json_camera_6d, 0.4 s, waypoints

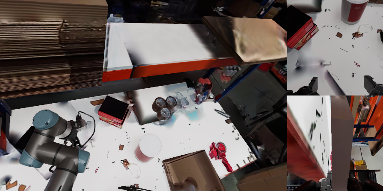R 302 696 1074, 55 -59 60, 26 -56 -79, 29. L -333 229 859, 8 47 88, 36 81 -46, 88. Camera 1204, 25 -56 -79
{"right": {"position": [0.302, 0.696, 1.074], "rotation": [-0.798, -0.582, 0.155, 0.255, -0.560, -0.789], "gripper": 0.029}, "left": {"position": [-0.333, 0.229, 0.859], "rotation": [0.931, -0.350, 0.106, 0.357, 0.810, -0.465], "gripper": 0.088}}

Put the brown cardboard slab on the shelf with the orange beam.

{"right": {"position": [0.367, 0.601, 0.984], "rotation": [-0.742, -0.635, 0.214, 0.232, -0.543, -0.807], "gripper": 0.000}, "left": {"position": [-0.333, 0.229, 0.859], "rotation": [0.931, -0.350, 0.107, 0.358, 0.809, -0.466], "gripper": 0.088}}
